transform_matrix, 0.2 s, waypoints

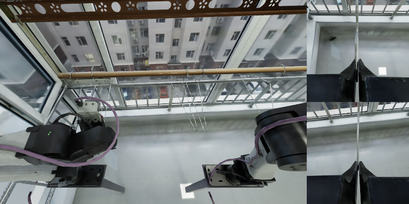R 127 -485 117, 91 -7 -42, -7 -100 2, 3. L 162 207 135, 89 4 -46, 4 -100 -1, 2. Camera -80 -3 587, 63 1 -78, 0 -100 -1
right matrix: 0.417 -0.070 0.906 0.127 -0.011 -0.997 -0.071 -0.485 0.909 0.019 -0.417 0.117; gripper: 0.003
left matrix: 0.459 0.045 0.887 0.162 0.016 -0.999 0.042 0.207 0.888 -0.005 -0.460 0.135; gripper: 0.002

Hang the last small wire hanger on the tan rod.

right matrix: 0.417 -0.078 0.905 0.128 -0.015 -0.997 -0.079 -0.489 0.909 0.020 -0.417 0.116; gripper: 0.000
left matrix: 0.460 0.029 0.887 0.164 0.015 -1.000 0.025 0.203 0.888 0.001 -0.460 0.135; gripper: 0.000
